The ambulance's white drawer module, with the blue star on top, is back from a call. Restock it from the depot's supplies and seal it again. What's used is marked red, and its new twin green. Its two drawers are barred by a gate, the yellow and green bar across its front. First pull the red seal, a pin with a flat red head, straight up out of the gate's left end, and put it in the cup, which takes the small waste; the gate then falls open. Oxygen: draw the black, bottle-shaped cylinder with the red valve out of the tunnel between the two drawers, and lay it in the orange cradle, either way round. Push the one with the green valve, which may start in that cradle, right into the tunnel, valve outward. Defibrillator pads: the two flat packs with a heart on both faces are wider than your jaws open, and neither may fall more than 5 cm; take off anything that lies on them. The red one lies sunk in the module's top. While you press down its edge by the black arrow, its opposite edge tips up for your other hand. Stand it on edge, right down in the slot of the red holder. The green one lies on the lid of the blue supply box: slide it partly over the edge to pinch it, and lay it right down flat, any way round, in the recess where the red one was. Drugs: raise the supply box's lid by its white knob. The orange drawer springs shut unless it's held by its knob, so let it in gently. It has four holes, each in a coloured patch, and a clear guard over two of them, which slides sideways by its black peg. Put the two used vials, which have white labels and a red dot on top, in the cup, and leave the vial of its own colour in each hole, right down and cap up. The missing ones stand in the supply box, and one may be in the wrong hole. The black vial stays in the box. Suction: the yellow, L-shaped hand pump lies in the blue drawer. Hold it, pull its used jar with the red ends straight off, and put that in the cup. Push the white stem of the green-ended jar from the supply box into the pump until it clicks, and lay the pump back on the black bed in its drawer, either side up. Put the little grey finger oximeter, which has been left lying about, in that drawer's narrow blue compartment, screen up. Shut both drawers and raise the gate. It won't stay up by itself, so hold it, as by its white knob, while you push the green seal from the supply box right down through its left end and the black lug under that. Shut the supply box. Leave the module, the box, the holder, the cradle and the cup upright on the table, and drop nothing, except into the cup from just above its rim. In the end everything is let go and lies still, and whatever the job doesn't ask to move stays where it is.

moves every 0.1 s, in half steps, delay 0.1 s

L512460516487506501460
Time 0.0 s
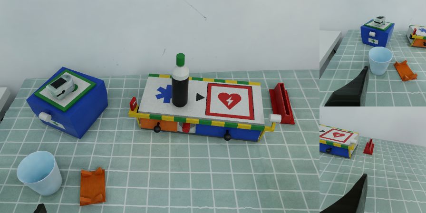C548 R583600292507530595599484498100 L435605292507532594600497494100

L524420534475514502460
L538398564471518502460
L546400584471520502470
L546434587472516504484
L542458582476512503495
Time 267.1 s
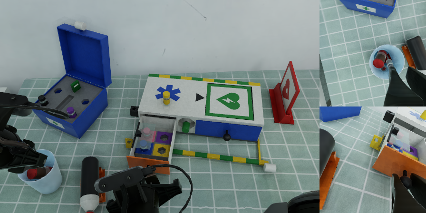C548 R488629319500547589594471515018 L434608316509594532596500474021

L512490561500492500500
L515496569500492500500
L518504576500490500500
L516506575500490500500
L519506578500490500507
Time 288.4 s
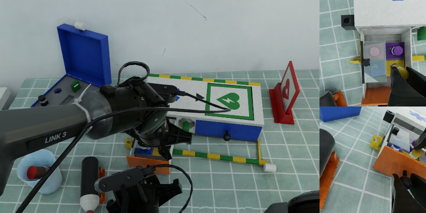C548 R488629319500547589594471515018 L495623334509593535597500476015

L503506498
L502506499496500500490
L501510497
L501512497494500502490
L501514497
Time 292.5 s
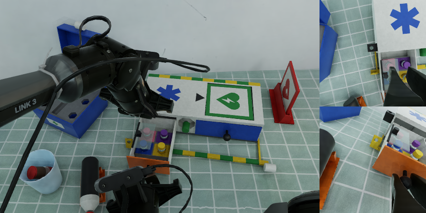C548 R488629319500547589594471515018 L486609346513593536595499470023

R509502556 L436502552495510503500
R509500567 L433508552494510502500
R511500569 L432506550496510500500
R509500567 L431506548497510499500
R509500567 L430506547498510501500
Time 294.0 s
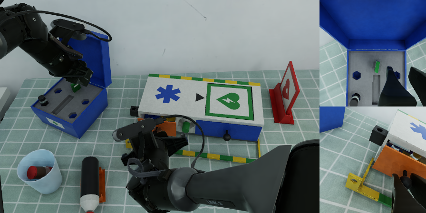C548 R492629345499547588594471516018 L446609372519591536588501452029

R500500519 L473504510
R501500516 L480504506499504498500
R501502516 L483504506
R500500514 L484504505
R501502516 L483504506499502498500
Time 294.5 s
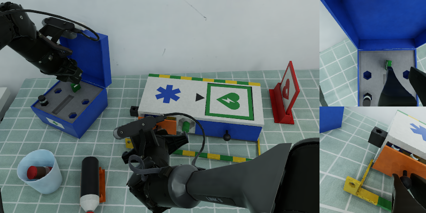C548 R492629346499547588594471516018 L441609374520591537587502450029

R501500516 L483504503
R500500514 L489504502
R499502513 L494504502
R499500513 L498504501
R500500512 L498504501
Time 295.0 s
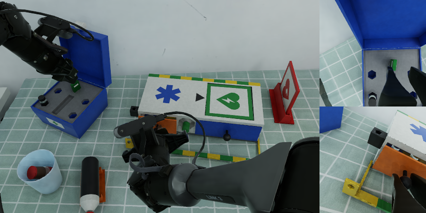C548 R493629347499547588594471516018 L439609375520591538586502449029

R498500508 L498504501
R499502506 L498504501
hold
hold
hold
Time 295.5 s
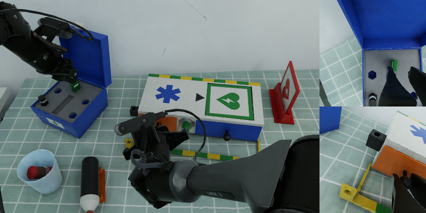C548 R493629348499547588594471516018 L439609375521591537586501450029

hold
hold
R500500500500500500516 L507526507503500501500
R500500500500500500516 L512550516506500501500
R500500500500500500512 L511558517503500501500
R503496501 L509556514500500500500
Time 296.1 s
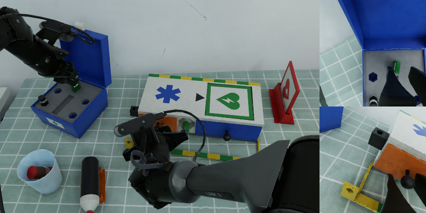C548 R492630348498547588594471518032 L439614376520590537587501450029

R511478476499504503500 L509534506
R518462451495506503500 L509516504
R521460447493506504500 L508506502
R541466446487512506500 L508504502
R564476448478516507500 L508504502
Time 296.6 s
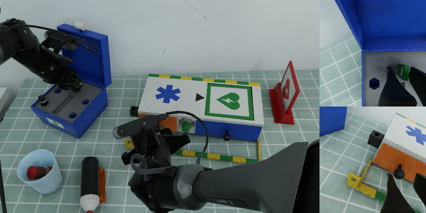C548 R493624341498550587595474518032 L439618377521591537587500450029

R572480450475516506500 L508504502
R574484449472516508500 L507504500
R576486447470516509500 L504502500
R573490451473516510500
R576492452472518508500
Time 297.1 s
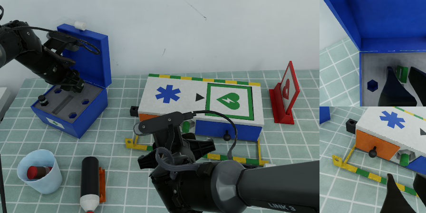C548 R505620332502562578597481512032 L440619377521591537587501450029

R579492450470518509500
R573492451470516509500
R577494454469516510500
R581498456469518510500
R571500462473516510500
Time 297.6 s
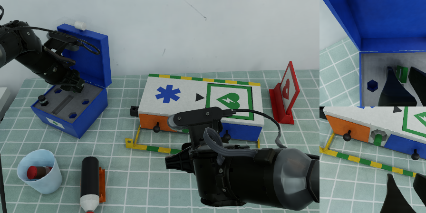C548 R521616323506577563599489504032 L440619377521591537587501450029

R574508467471516511500
R581512470470516512500
R569514475473514510500
R570520484471514511500
R570524491471514511500
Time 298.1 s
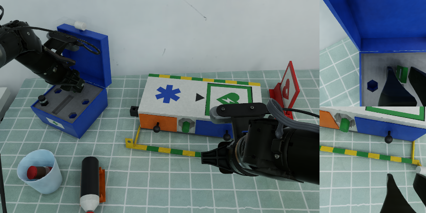C548 R535617319508587549600494495032 L440619377521591537587501450029

R571526493474512512500
R560524493478510509500
R547522496482510509500
R537518498485508510500
R529516498488506507500
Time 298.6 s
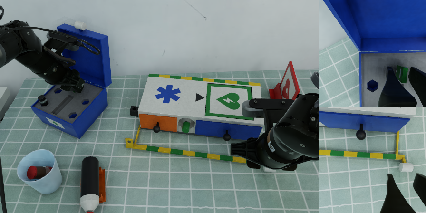C548 R548621320506594534599498487032 L440619377521591537587501450029

R523516495490506506500
R518516495490506504500
R516518495490506504500
R516518495490506504500
R517514497492506505500
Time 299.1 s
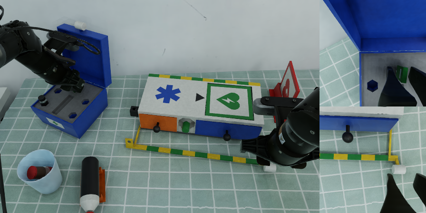C548 R552622321505595529599499485032 L440619377521591537587501450029

R514512496492504505500
R507510496493504504500
R501508494495502503500
R500506496
R500504496
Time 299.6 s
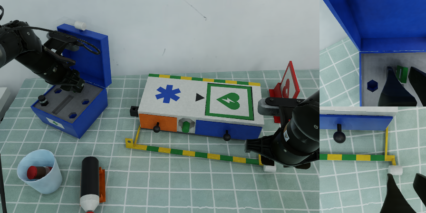C548 R554624321505596526599500484032 L440619377521591537587501450029

R500504496
R501502497
R501502497
hold
hold
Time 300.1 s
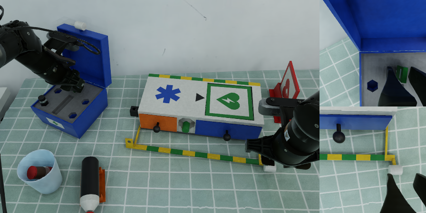C548 R554624321504597525599501483032 L440619377521591537587501450029

hold
hold
R501518502 L500500500500500500470
R502530503 L500500500500500500470
R502536506 L500500500500500500485
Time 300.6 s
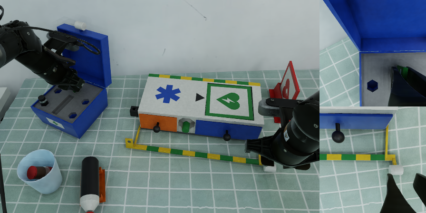C548 R554626321504597525598501483032 L440619377521591537587501450007

R502526503 L500500500500500500494
R503522505 L500500500500500500494
R503520505 L500500500500500500494
R503522505
R502522503
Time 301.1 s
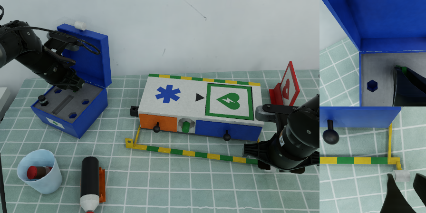C548 R554630322503597524598501483032 L440619377521591537587501450007

R502520503
R504520502
R504516502
R504510502
R503506501
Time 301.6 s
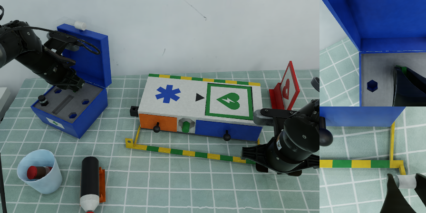C548 R554634322503597524598501483032 L440619377521591537587501450007

R503504501
R502504499
R502502499
hold
hold
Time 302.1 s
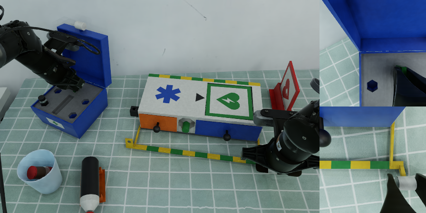C548 R554634322504597525598501483032 L440619377521591537587501450007

R500500500502500499468
R500500500502500499468
R500500500500500500479
R500500500500500500479
R500500500500500500479
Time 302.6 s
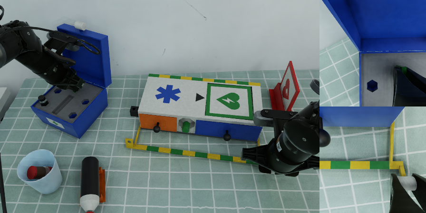C548 R555634322504597525598501482022 L440619377521591537587501450007

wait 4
R503474508 L500484500
R503448517 L499466498
R507430533 L499452498
R508422547 L498440497503500501494
R509434556 L516432488504498500494
R511444559 L537430479507496500494
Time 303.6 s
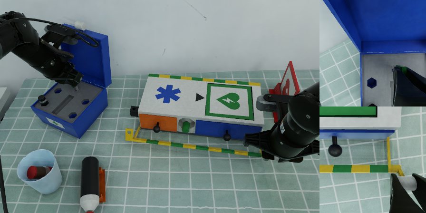C548 R555624327504597524598500482022 L441612377521590538586501450007

R509460551 L543440478507496500494
R508474547 L555458468502496499494
R509482544 L562476463500494500494
R509484544 L565484461500492500494
R507490538 L569492463502492499494
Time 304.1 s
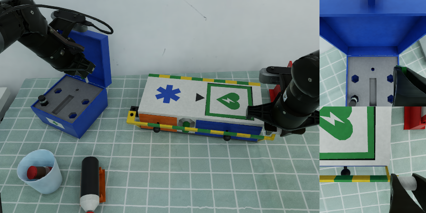C548 R557618338504596526598501482022 L453603371521589540588501452007

R506494532 L570500465502492499494
R505496527 L569504466502492499494
R503498517 L567506467502492499494
R500500507 L562504470503492498494
R499498503 L552504474504492500494
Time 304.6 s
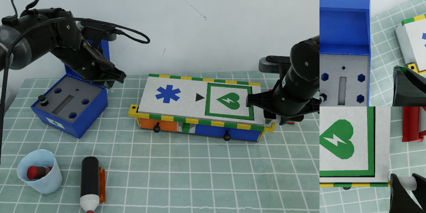C548 R558618343504597526598501482022 L468604364521589540589499455007

L542502481504494500494
L526498488503494501494
L517504494
L512508497501496502494
L511510498
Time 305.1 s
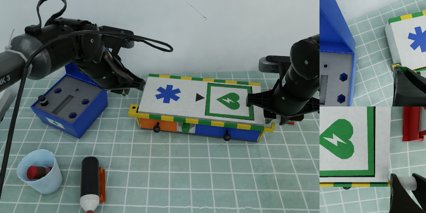C548 R558618343504597525598501482022 L476606360520589542591499458007

L511512498499498503494
L509516499
L509518499498498504494
L507522500
L506520501
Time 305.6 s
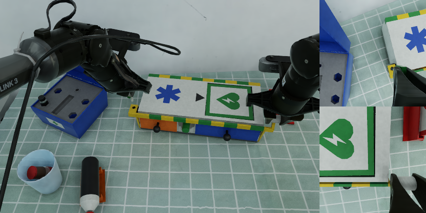C548 R558618343504597524598501482022 L479607359519589541591499459007

L501514502
L499512503
L497512502
L497510502
L497510502
L497510502
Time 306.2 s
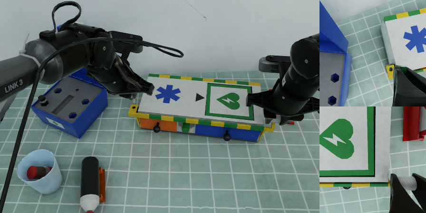C548 R558618343504597524598501482022 L480608359519589541591499459007

L498508501
L498506501
hold
hold
hold
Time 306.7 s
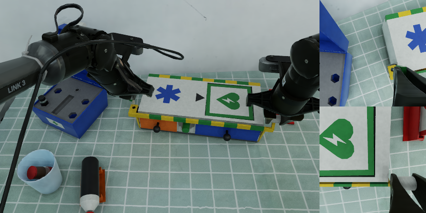C548 R558618343504597524598501482022 L479609359518589541591500459007

hold
L499506498496500500494
L498512497
L498516497494500502494
L496516498495500503494
L497512499
L497512499495500503494
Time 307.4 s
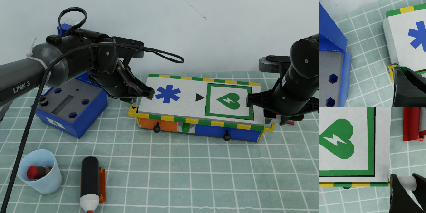C548 R558618343504597524598501482022 L479612359517590539591500459007

L498512497
L499510498
L499504498
hold
hold
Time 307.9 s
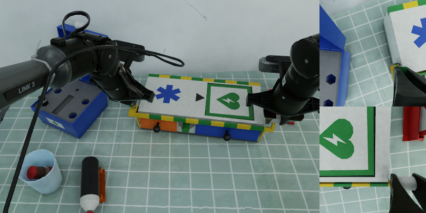C548 R558618343504597524598501482022 L479614359516591538591501459007

hold
L499504498496500500494
L500512500
L500512500
L500512500
L500514500496500500494
L500514500
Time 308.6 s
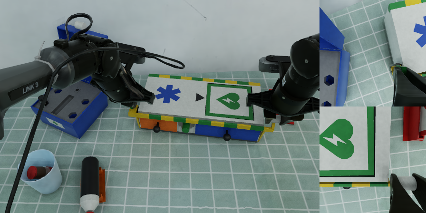C548 R558618343504597524598501482022 L479616359516592537591501459007

L500510500
L500506500
L500506500
L500504500
L500506500
L500506500
L499504498
L499504498
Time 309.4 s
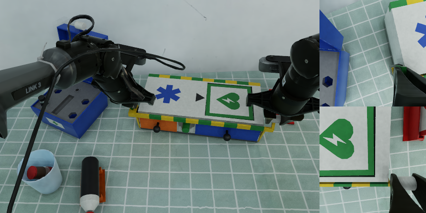C548 R558618343504597524598501482022 L479617359516592536591500459007

L499504498
L501504497
L501504497
L501504497
hold
R501500502502500499514 L499504498498500501514
R501500502502500499513 L499502498498500501512
R500500500500500500510 L499502498500500500508
R502504492 L498492501
R504506488 L501490502
R503506486 L501490502
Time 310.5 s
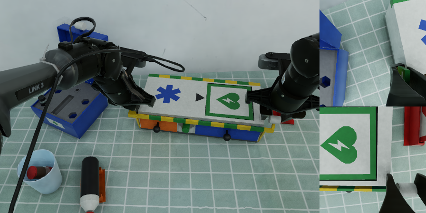C548 R558617345503596527598502483033 L479619359515593534591500460017

R502504489 L501492502
R502504492 L500492500
R501502494 L500492500
R500502496 L501494502
L502494503
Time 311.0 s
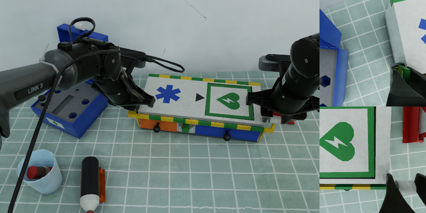C548 R558617344504597525598501482033 L479619358515593534591500460017

L502494503
L500494504
L501494502
L501496502
L501496502
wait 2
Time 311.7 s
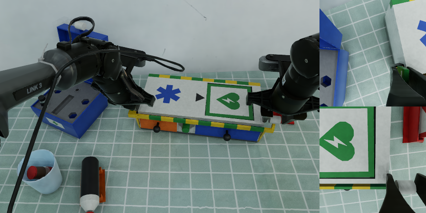C548 R558617343504597525598501482033 L479618359515592535591500460017

R498476494 L496468493
R496450490503500501500 L494436487
R494428471509500499500 L484402479
R488412455518500498500 L477384474499500498500
R485412439524500497500 L449390480506504491500
R486420429526500496500 L423404487513506483500
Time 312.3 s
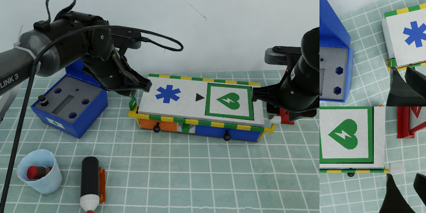C548 R557607338504596529598501482033 L477602356517591537591500459017

R492448450519502497500 L414426507519504481522
R498474478511502498500 L421444521522504482522
R500490496 L437452531524502485511
R501494502 L450460548521502489500
R501494502 L460466563520502490500
